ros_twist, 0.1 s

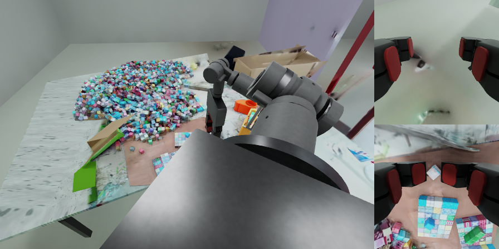R 350 -700 17, 0 0 -100, -65 76 0, 3. L 709 426 -12, 75 2 -67, 0 -100 -3, 106. Base. Head -59 46. Camera 106 -48 816, 37 -59 -71, -85 -53 -1

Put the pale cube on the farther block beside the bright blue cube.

right_twist: {linear: {x: -0.003, y: 0.000, z: -0.002}, angular: {x: 0.00, y: 0.00, z: 0.00}}
right_gripper: {position: 0.000}
left_twist: {linear: {x: 0.000, y: 0.000, z: 0.000}, angular: {x: 0.00, y: 0.00, z: 0.00}}
left_gripper: {position: 0.106}
cmd_vel: {linear: {x: 0.000, y: 0.000}, angular: {z: 0.00}}
head: {pan: 0.00, tilt: 0.00}
